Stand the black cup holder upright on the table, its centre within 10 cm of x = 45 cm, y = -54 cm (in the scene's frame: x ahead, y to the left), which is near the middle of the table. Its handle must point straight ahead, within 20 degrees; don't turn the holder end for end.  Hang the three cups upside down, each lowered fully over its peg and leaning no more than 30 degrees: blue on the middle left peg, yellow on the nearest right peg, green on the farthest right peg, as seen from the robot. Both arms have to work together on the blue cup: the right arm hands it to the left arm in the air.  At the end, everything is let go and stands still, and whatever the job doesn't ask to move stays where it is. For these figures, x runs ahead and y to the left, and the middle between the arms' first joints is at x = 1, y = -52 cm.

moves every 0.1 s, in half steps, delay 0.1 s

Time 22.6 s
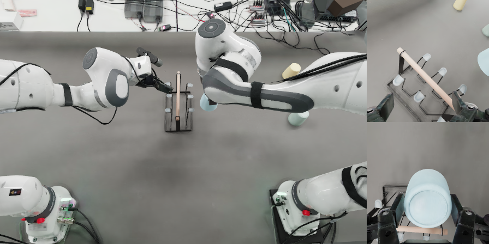C566 R533689362513599503505502400060e615592288 L488698379559577525566471431085e382593292

R427506522494508496490 L480488502520520486500
R444508519494508496490 L484490502518518488500
R429508524494508496490 L484490502522524483500
R417510530494508494490 L486492502525530479500
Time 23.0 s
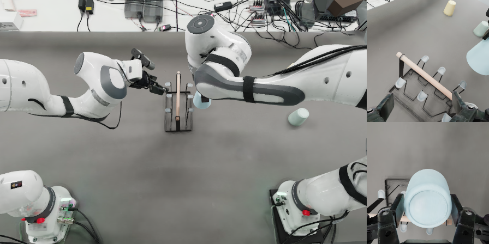C566 R526688364513599502505502400060e612594294 L485697379566571527558475423085e379593292

R403510536494508494490 L488492502527538473500
R393514539494508496490 L488490504529540469500
R389522543494508496490 L488488508529540467500
R391526545494510496490 L488488506529540467500
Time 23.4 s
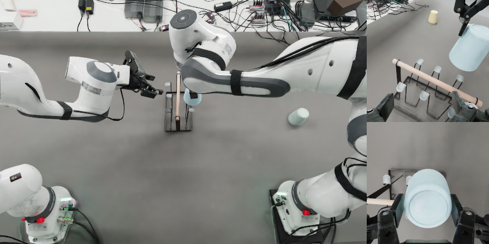C566 R513687368513599503507502400060e605600303 L481698379578559521539481410085e375592293

R395530547494510496490 L490488502529538465500
R401532544494512496490e398598568 L492486502527536467500
R423532536494512496490e411586550 L496488504521526472500
R435532532496510494490 L500488504517522476500
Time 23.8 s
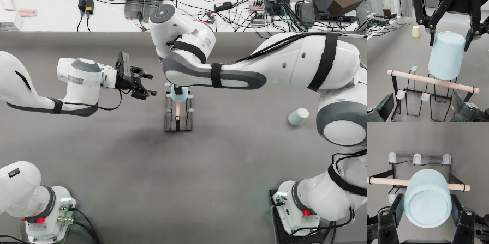C566 R500689373513599502506502400060e596608311 L478697379588545512519489402085e369594297

R443530525496510494490 L502490502514520480500
R449528523496510494490 L502488500514520482500
R457528523496510494490 L500488504512516482500
R463530523496510494490 L500488506512514484500e461522537
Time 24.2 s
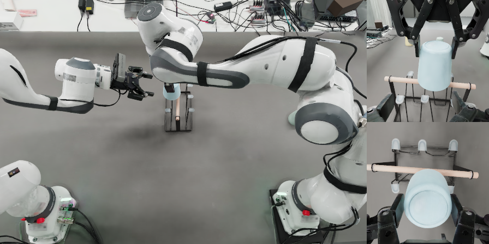C566 R494690375513599502506501400060e589615314 L477697378592539507510494401085e364596301

R474528519496510496490 L502488508508510486500
R478528517498510496490e454552511 L502486508508510488500
R480528516498510494490e454550507 L502484510508508488500
R478528511496508494490 L500484510508508486500
